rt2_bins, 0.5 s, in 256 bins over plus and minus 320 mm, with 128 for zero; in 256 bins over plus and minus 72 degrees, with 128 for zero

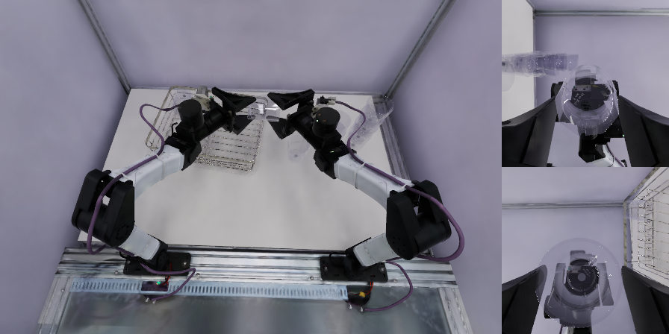R 401 -38 296, 81 58 -3, -4 0 -100, 89. L 390 27 300, 71 -71 -3, 3 -2 100, 67. Camera -150 14 889, 50 1 -87, 3 -100 1

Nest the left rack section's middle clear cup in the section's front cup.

0 128 128 128 128 128 128 0 127 127 128 128 128 127 113
